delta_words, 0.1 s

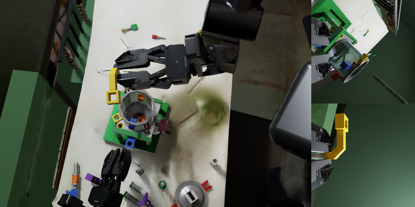R -83 709 296, -98 19 -4, -7 -13 99, 14. L -104 965 146, 25 17 95, 72 -69 -6, 17. Camera 1105, 0 96 30, 100 0 0

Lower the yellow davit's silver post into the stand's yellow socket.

R left 8 down 1 near 24 tipnear 3 cw 7 tipleft 4 close 14 L right 0 tipaway 0 open 1
